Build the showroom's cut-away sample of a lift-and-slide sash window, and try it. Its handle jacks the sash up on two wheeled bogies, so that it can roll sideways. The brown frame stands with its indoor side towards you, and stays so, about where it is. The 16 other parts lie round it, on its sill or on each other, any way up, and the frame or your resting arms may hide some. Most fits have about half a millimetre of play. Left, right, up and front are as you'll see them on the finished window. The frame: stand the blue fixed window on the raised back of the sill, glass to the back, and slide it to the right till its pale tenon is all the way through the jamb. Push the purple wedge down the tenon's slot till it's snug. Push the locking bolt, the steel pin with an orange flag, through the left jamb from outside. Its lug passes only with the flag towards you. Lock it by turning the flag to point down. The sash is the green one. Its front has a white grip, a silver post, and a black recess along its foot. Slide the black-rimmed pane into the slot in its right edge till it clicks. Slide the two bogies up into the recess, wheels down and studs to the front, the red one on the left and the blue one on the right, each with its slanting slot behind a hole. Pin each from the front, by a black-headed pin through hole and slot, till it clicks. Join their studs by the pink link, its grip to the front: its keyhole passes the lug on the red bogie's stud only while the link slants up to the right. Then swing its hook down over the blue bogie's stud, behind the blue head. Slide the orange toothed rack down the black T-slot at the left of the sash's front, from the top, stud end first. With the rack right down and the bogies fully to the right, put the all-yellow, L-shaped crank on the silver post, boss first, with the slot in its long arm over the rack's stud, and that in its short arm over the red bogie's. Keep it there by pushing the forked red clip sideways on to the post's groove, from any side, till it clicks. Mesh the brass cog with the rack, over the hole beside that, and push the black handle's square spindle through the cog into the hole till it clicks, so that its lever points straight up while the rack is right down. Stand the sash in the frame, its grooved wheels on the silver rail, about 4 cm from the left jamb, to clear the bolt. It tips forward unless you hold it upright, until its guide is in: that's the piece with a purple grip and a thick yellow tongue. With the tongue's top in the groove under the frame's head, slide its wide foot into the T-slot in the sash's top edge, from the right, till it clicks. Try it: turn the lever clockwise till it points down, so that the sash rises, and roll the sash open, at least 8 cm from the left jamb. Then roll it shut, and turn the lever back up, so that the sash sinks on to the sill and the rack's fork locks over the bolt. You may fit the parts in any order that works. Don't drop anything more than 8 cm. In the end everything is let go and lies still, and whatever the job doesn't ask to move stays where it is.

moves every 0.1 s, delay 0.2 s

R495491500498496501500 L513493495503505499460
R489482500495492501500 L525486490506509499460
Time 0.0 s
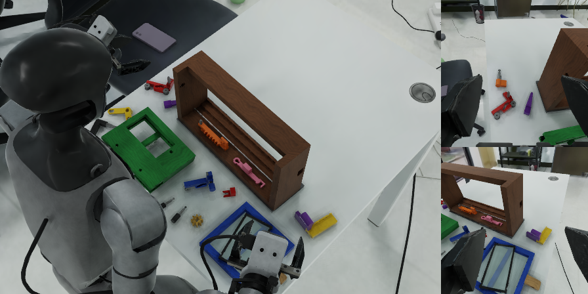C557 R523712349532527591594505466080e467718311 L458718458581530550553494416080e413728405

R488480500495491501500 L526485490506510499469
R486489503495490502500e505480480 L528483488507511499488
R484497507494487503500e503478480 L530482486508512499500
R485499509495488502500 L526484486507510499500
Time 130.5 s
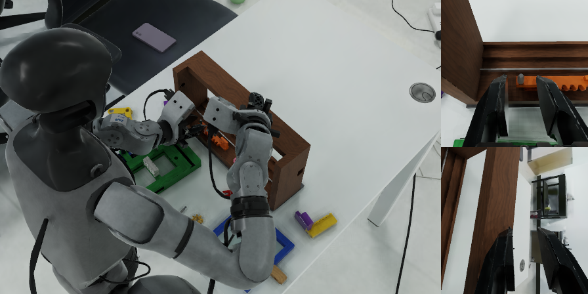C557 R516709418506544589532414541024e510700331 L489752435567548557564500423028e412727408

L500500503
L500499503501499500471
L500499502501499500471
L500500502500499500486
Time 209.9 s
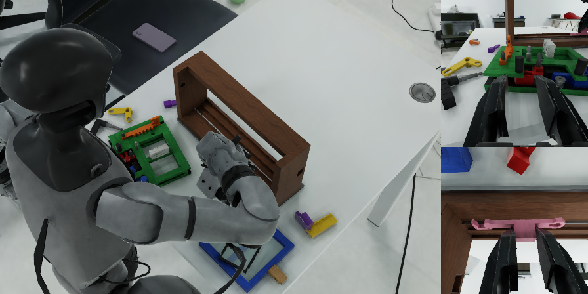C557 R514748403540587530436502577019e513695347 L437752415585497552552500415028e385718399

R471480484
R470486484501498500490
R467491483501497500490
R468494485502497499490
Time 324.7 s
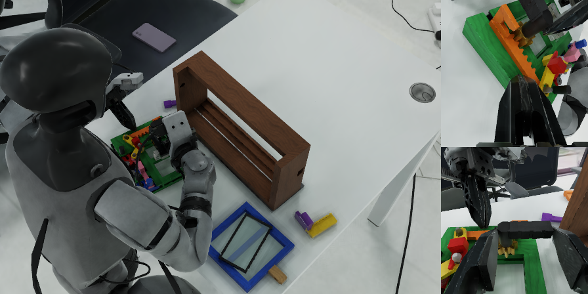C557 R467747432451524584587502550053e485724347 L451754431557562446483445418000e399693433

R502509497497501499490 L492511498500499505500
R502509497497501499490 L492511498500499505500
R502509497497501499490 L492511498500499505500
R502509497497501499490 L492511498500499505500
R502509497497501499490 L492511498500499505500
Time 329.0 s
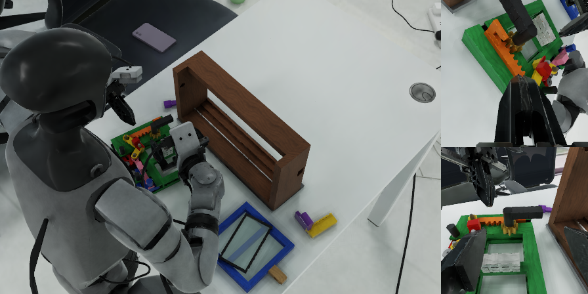C557 R473744421453525585588502548079e487723336 L452749431557562447484445418000e398689433

R515492466497515499500
R515494469497513499500
R515495468497513499500
R516497466497514499500
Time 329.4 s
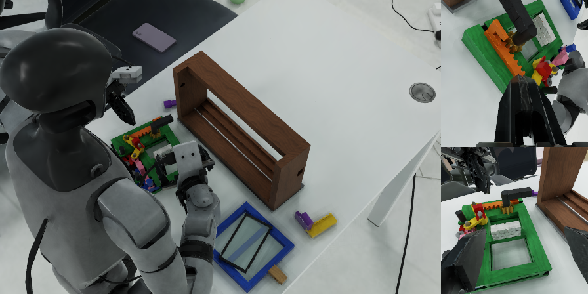C557 R477743409468530590595504532079e484720321 L452749431557562447484445418000e398689433

R517498464497514499500
R517497465498514499500
R518498464498515499500e475479471
R518500464497515499500e473479474
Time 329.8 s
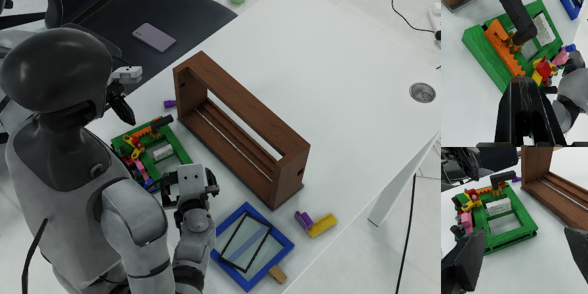C557 R482743395484535592599506515079e478714309 L452749431557562447484445418000e398689433

R519501464497514498500
R518502463496514497500
R518503462496514498500
R518505461496514498500
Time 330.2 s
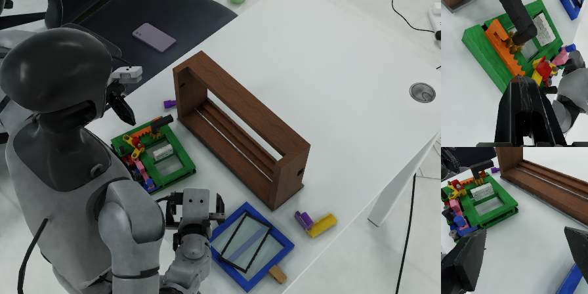C557 R488743382501539592600506496079e469706301 L452749431557562447484445418000e398689433

R519507460496515499500
R518508460495515499500
R517509460495515500500
R516509462495515500500
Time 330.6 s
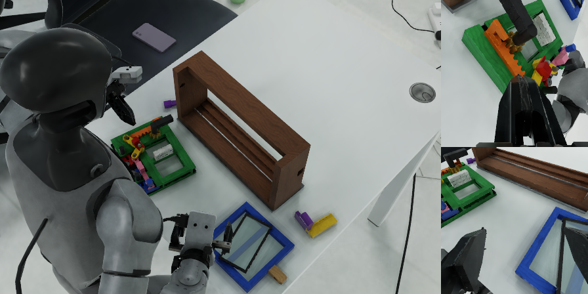C557 R494744369518543589598504478079e462699296 L452749431557562447484445418000e398689433

R514510465495513500500
R510508473495510500500
R507510477496508500500e488498501
R505511480496507501500e489500502
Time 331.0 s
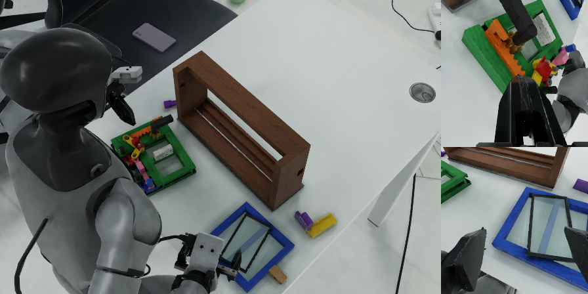C557 R499746358532546583593502463079e457695295 L452749431557562447484445418000e398689433

R504512481496506501500
R502511483495504501500
R501510485496504501500
R501508487496504501500
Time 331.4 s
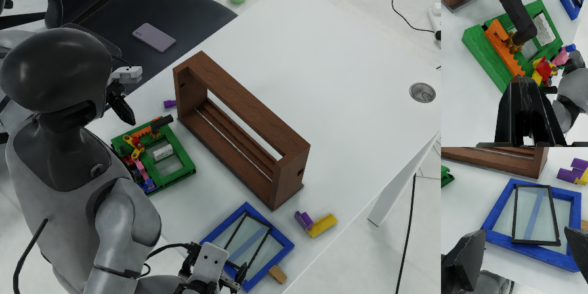C557 R502749353539547579589501455079e455696296 L452749431557562447484445418000e398689433

R501508488497503501500
R500507489497503501500
R500507488497503501500
R500507489497503501500
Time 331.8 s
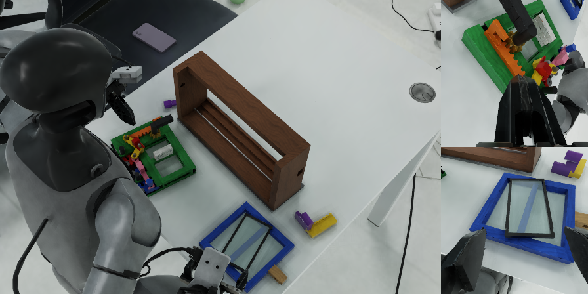C557 R503750351541548577588501452079e454697297 L452749431557562447484445418000e398689433

R500507489497503501500
R499505491497502501500
R498504492
R497504492
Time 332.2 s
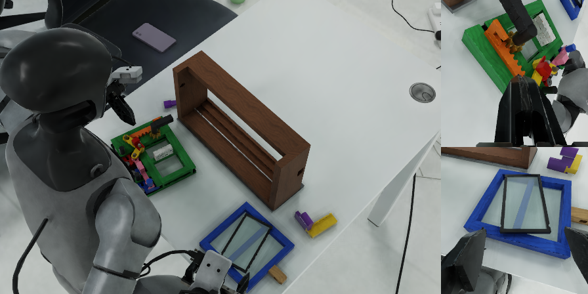C557 R503751350543549576587501450079e454697297 L452749431557562447484445418000e398689433

R497504492
R497504492
R497503494
R498502496
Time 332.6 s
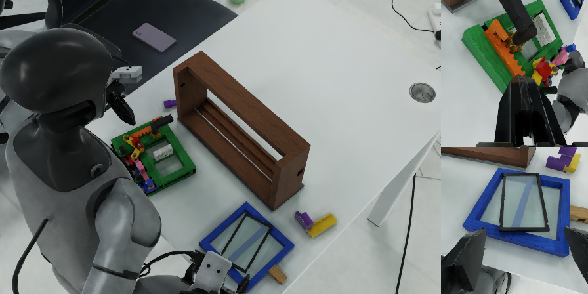C557 R503752349543549576587500450079e454697297 L452749431557562447484445418000e398689433

R499501498
hold
hold
R503504506
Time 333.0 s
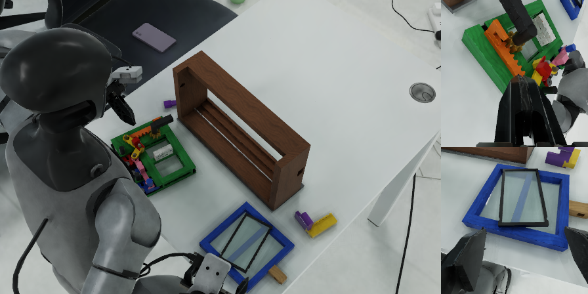C557 R503752348543551575586501449079e454697297 L452749431557562447484445418000e398689433

R507507511
R507509513
R504510511
R502509510
R502507509
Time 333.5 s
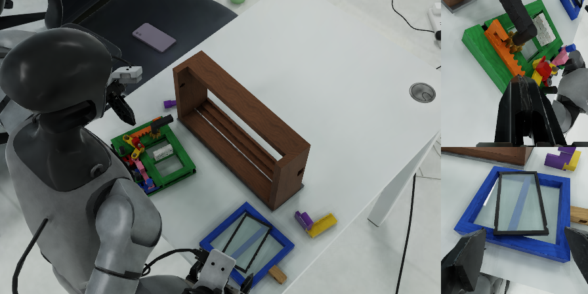C557 R505754351544550574586500449079e455699297 L452749431557562447484445418000e398689433

R501506508
R500504505
R500503505
R500503506
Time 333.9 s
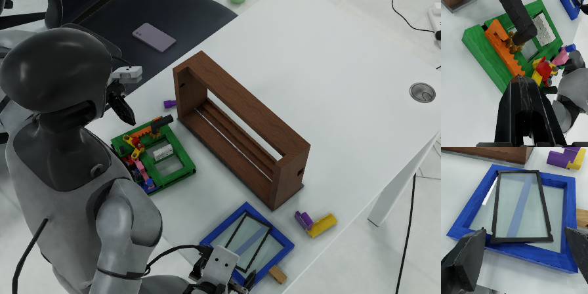C557 R507756353544551574586500449079e457702298 L452749431557562447484445418000e398689433

R501503507
R500503506
R500503505
R499503505
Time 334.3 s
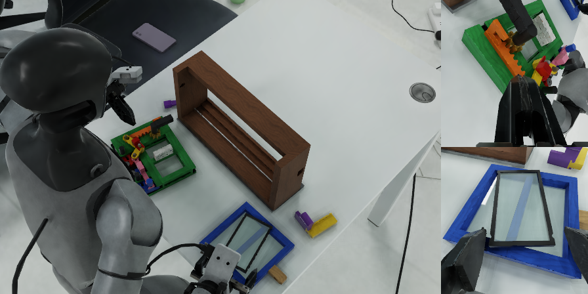C557 R507757354544551574586500449079e458703299 L452749431557562447484445418000e398689433

R499502505
R499502504
R498501503501500500460
R498501503501500500460
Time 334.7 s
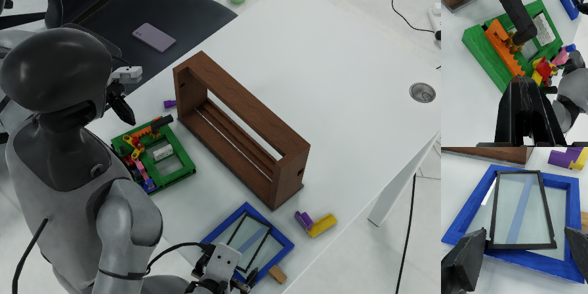C557 R508757355544551574586500449079e458704299 L452749431557562447484445418000e398689433

R499501503500500500460
R499501502500500501460
R499501502500500501460
R499501502500500501460
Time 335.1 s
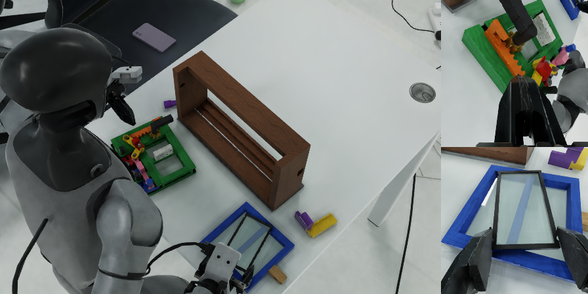C557 R508757355544550574586500449063e458704299 L452749431557562447484445418000e398689433

R499501502
hold
hold
hold
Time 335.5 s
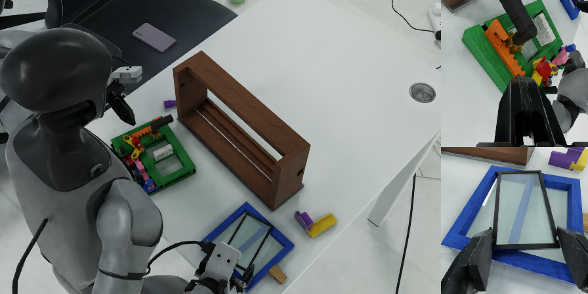C557 R508757355544550574586500449063e458704299 L452749431557562447484445418000e398689433

R499490500 L500501498
R499479500 L500503497500501500500
R495475499501493500490 L501503498
R494473500503487498490 L500502499
R491480504503481498490
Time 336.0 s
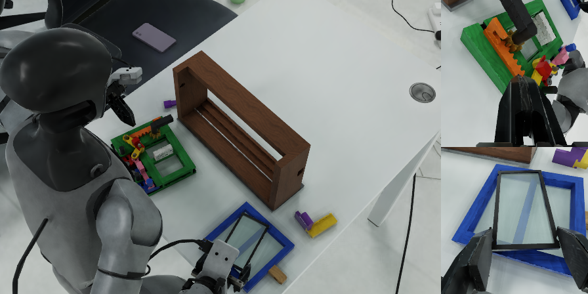C557 R506756355542553573586501450063e458702298 L451749431557562447484445418000e398689433

R492484509503479498490
R492489513502478498490
R493492513502479498490
R492493514502479498490
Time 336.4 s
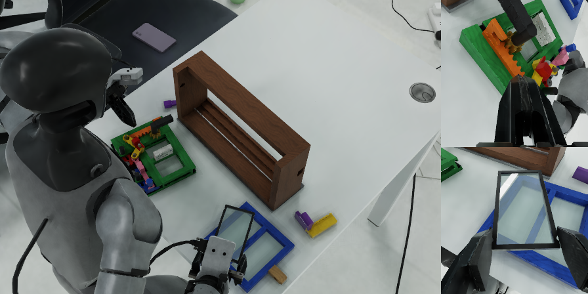C557 R502750357523552582596502472063e462697295 L452750430557562446483445418000e398689433

R491495515502478499490
R489497516501477499490
R489499516501477499490e519511509
R489501516501478499490e519513511
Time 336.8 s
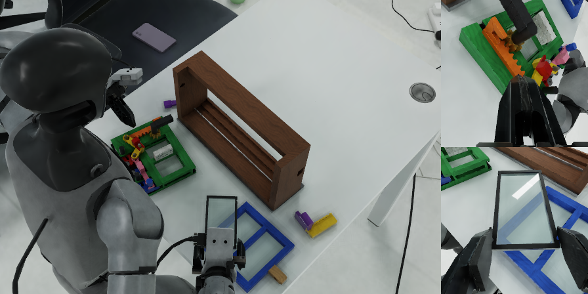C557 R499749362501551586600502498063e470698296 L452750430557562446483445418000e398689433

R490503516500478499490
R489504516500478499490
R489505517500478499490
R488509516500481500490
